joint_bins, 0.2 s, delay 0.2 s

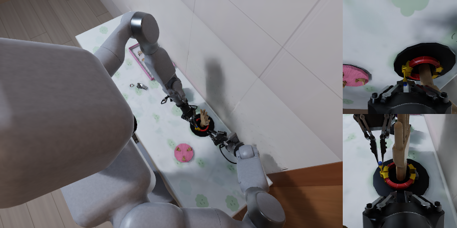R joints 7 57 -88 63 52 14 -38, 474 -34 29, -4 72 -69, 100 5 0, 16. L joints -30 -65 127 -88 101 24 -10, 424 34 55, 12 -70 -70, 99 17 0, 9. Camera 107 -174 1105, 21 31 -93, 83 -56 0

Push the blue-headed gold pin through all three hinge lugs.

128 128 128 128 128 128 128 46 130 131 124 128 131 126 127 0
